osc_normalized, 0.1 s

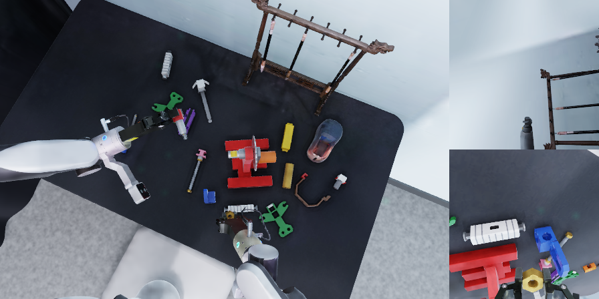R 359 -93 120, 26 41 -87, -52 82 23, 23. L 493 126 315, 71 -64 28, 34 -4 -94, 23. Camera 321 -96 1029, 21 11 -97, 48 -88 0

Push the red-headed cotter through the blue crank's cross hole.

[-0.038, -0.076, -0.097, -0.141, 0.100, 0.011, 1.00, 0.000, 0.000, 0.000, 0.000, 0.000, 0.000, 1.00]
